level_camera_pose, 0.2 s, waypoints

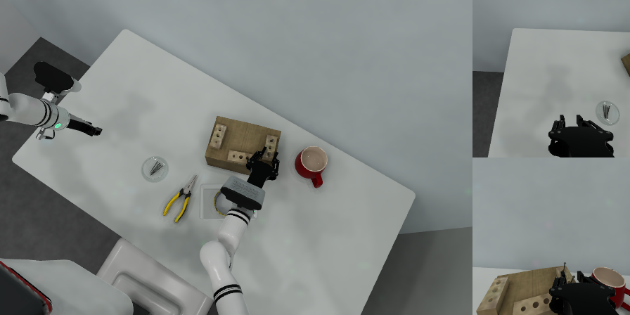R 98 844 259, 41 31 86, 90 0 -43, 29. L -396 828 331, 12 97 22, 87 0 -49, 29. Camera 986, 1 96 28, 100 -1 0
R524711315541531586590500457029 L401707333512597522587500451029

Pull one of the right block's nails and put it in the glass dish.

R524711315541531586590500457000
